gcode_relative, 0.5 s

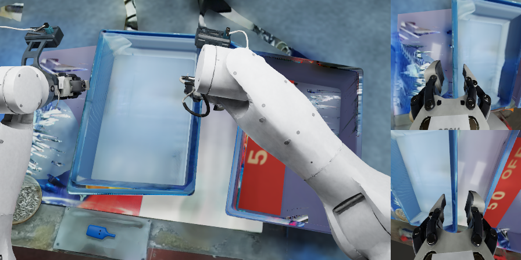R 577 5 130, 34 13 -93, -10 -98 -17, 46. L 611 288 126, 51 -22 -83, -9 -98 20, 46. Camera 178 32 891, 39 -1 -92, -2 -100 0

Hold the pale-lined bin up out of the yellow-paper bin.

T1 G91 G1 X1.5 Y4.0 Z-2.1 A0.5 B0.6 C0.0 S45.2
T2 G91 G1 X0.2 Y1.3 Z-0.7 A0.3 B0.1 C0.0 S45.1
